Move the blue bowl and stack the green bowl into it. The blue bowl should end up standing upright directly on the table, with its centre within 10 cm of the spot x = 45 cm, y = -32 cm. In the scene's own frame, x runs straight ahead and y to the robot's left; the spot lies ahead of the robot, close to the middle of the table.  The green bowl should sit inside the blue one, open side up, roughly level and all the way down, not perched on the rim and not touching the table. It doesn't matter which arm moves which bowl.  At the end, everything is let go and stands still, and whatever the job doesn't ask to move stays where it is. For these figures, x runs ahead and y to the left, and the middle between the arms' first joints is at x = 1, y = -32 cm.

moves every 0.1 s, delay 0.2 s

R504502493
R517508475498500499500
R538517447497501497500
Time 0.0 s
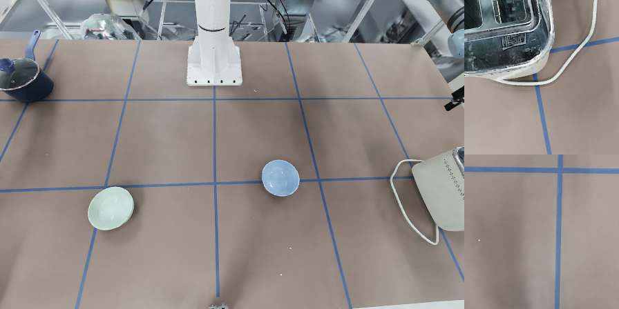C565 R299632338498600508400499492088 L691621347499600495401500512088

R567526418495501495500
R599535395494501492500
R587529412495501493500
R612533406495501491500
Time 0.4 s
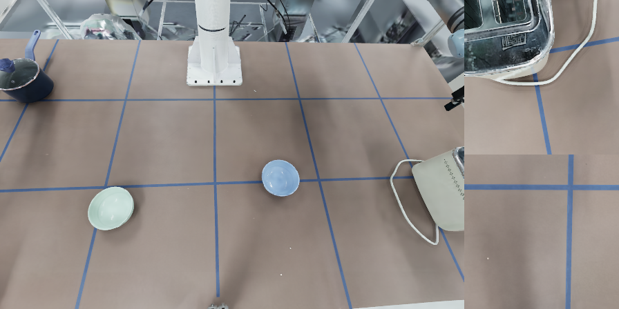C565 R309636324500600505400501493088 L691621347499600495401500512088

R587525433497501493500
R614529427497501490500
R590522447498501492500
R618526441499501490500
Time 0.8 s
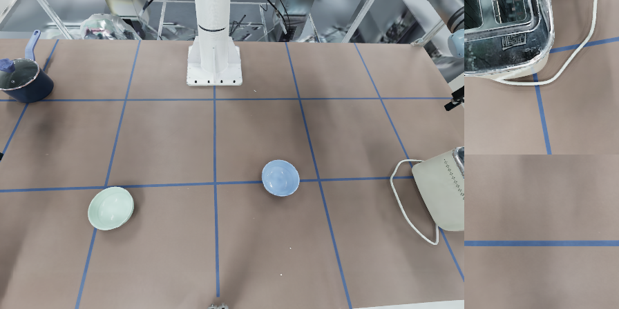C565 R332644304507600501400507494088 L691621347499600495401500512088

R592519457499501492500
R616521456500501490500
R628521460501501489500
R605517470501501491500
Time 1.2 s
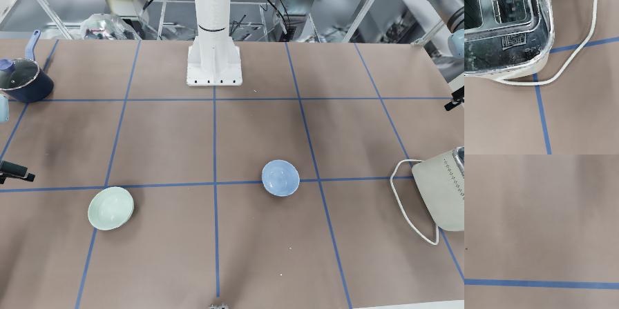C565 R356649291514599500401514495088 L691621347499600495401500512088

R604515475502501491500
R582511484502501493500
R558507490501500495500
R538504494501500497500
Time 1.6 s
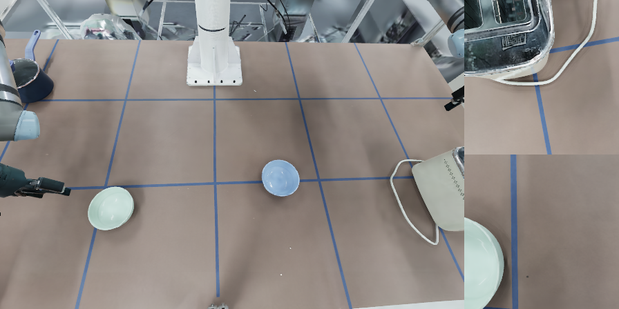C565 R382654283522598500402522496088 L691621347499600495401500512088

R521502497
R511501499
R506500499
R504500500
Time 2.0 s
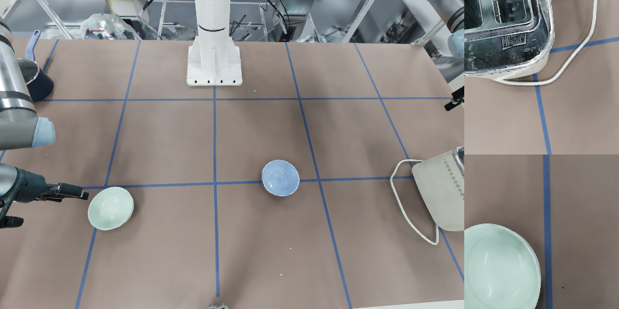C565 R391655282524597501403524496088 L691621347499600495401500512088

R502500500
hold
hold
hold
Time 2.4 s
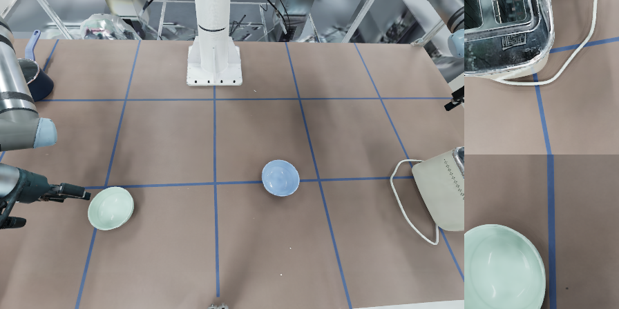C565 R392655282524597501403524496088 L691621347499600495401500512088

hold
L497501496
L487505486
L472510471500499501500
L451518453499498501500
L427526437499497502500
L402534425499496504500
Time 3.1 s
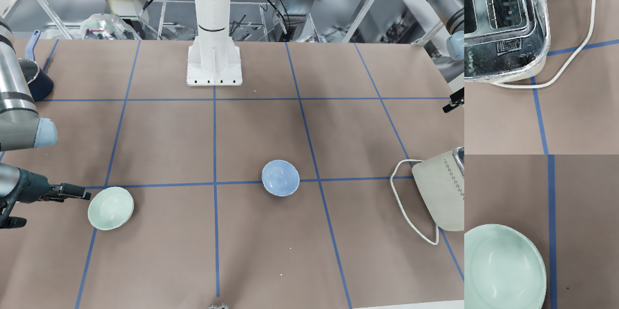C565 R392655282524597501403524496088 L687622343499600495401499512088

L417528439499497503500
L397534437500496505500
L377539439500496506500
L398532452500496505500
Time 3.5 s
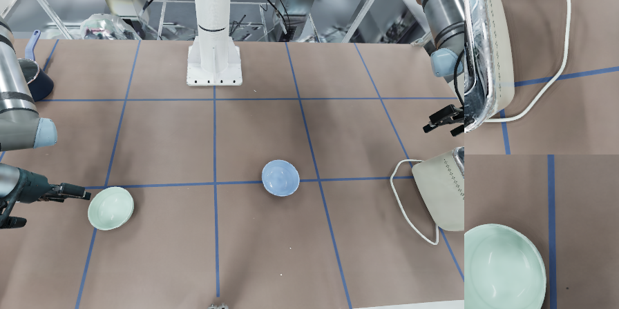C565 R392655282524597501403524496088 L667629327497600494400497509088

L375538453501496507500
L406528468501497506500
L382534470501496508500
L362537475502495509500
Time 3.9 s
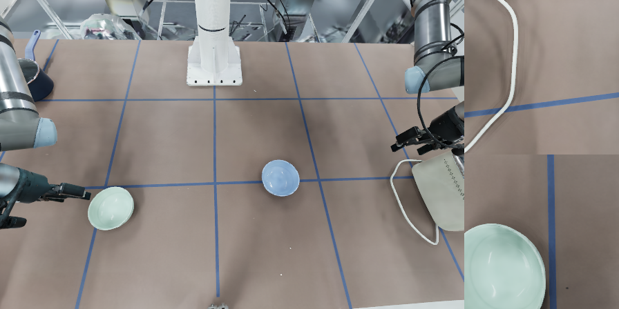C565 R392655282524597501403524496088 L640638315492599494400492506088

L385531482502496508500
L370533487503496509500
L367532495504496510500
L395525498503496508500
